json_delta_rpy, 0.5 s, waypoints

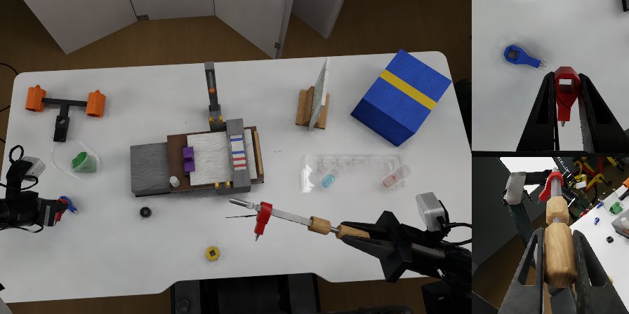R 205 -149 322, 31 93 19, 76 -13 -63, 22. L 323 404 101, 26 -35 -90, -31 -92 26, 22. Camera 159 29 895, 30 -2 -95, -6 -100 0

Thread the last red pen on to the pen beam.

{"right": {"position": {"x": 1.4, "y": 0.2, "z": -1.7}, "rotation": {"roll": 0.0, "pitch": 0.5, "yaw": 0.0}, "grip": 0.00}, "left": {"position": {"x": -12.2, "y": -128.6, "z": 90.6}, "rotation": {"roll": -23.9, "pitch": 1.8, "yaw": 2.1}, "grip": 0.00}}
